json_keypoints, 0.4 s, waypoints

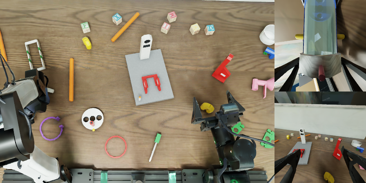R 242 -219 194, 99 16 -6, 17 -98 8, 101. L 182 465 76, -35 84 -42, 18 -38 -91, 101. Camera 40 33 856, 32 -3 -95, 0 -100 4
{"right": {"points": [123.8, -238.6, 201.1, 232.1, -159.9, 188.7, 252.0, -278.8, 198.4]}, "left": {"points": [224.1, 364.7, 126.8, 192.5, 442.0, 21.6, 171.3, 488.2, 131.3]}}

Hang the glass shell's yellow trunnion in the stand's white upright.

{"right": {"points": [123.8, -238.6, 201.2, 232.1, -159.9, 188.8, 252.0, -278.8, 198.5]}, "left": {"points": [221.6, 369.2, 124.3, 190.3, 446.7, 19.2, 169.1, 492.8, 129.0]}}
